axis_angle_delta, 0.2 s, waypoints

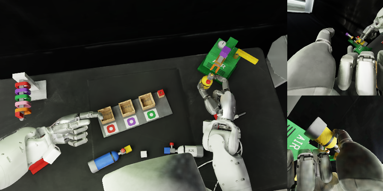R 481 -266 140, 88 41 -23, -40 91 7, 39, tips -54 -71 200, -52 -120 200, -27 -76 100, -7 -79 93, 14 -82 85. L 385 144 230, -23 -86 46, 31 -52 -80, 56, tips -52 63 198, -51 129 199, -26 77 98, -6 78 94, 16 80 88. Camera 170 25 1028, 32 -6 -94, -18 -98 0

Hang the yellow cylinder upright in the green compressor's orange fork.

right position: 0.6 -0.4 0.1; rotation: -0.36 -0.02 -0.93 4.5; gripper: 0.0; index: 0.0 0.0 0.0
left position: 0.0 0.0 0.0; rotation: 0.85 -0.37 0.36 0.1; gripper: 5.9; thumb: 0.0 0.0 0.0; index: 0.0 0.0 0.0
